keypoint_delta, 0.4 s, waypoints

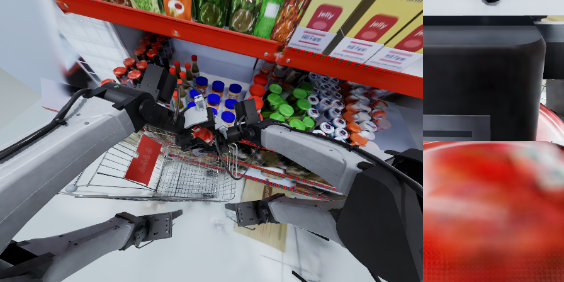R -11 407 201, -93 36 -10, -10 1 100, 71. L -4 354 203, 73 68 9, 12 0 -99, 77. Camera 555, 5 89 45, 100 -6 0

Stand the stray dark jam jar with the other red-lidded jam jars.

R500500500496500541504500459 L500499500499500503501500494
